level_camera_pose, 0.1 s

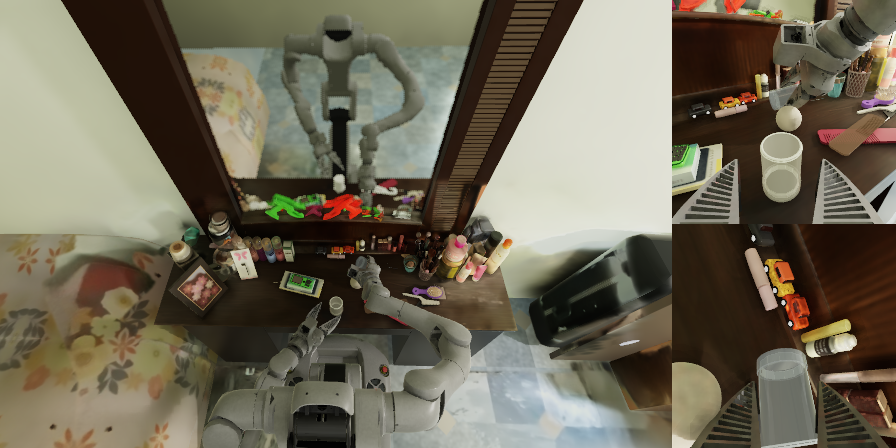R 108 1426 733, -1 70 71, 38 -65 65, 63. L -56 1384 497, 49 44 75, 84 0 -54, 84. Camera 1468, -2 83 56, 100 2 0
R527856433499570571538435565063 L486846374549544575584500446084

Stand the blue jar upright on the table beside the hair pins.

R530852436502571570509430571044
